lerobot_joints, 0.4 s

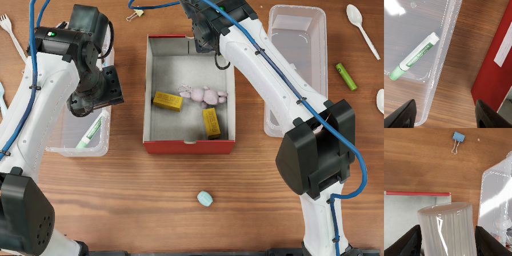R joints 31 125 117 -61 26 20, 474 -68 169, 49 -21 -85, 2 -97 25, 44. L joints -11 100 86 -72 0 -25, 325 189 154, 5 -2 -100, 26 -96 3, 51. Camera 26 10 906, 31 0 -95, -1 -100 0
{"right_j1.pos": 30.5, "right_j2.pos": 125.1, "right_j3.pos": 117.0, "right_j4.pos": -60.8, "right_j5.pos": 25.6, "right_j6.pos": 19.5, "right_grip.pos": 46, "left_j1.pos": -11.3, "left_j2.pos": 100.0, "left_j3.pos": 85.5, "left_j4.pos": -72.1, "left_j5.pos": 0.1, "left_j6.pos": -25.2, "left_grip.pos": 53}

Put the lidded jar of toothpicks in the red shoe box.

{"right_j1.pos": 37.3, "right_j2.pos": 127.1, "right_j3.pos": 113.8, "right_j4.pos": -57.5, "right_j5.pos": 36.3, "right_j6.pos": 25.8, "right_grip.pos": 0, "left_j1.pos": -0.9, "left_j2.pos": 95.1, "left_j3.pos": 80.3, "left_j4.pos": -73.6, "left_j5.pos": 1.8, "left_j6.pos": -1.0, "left_grip.pos": 54}
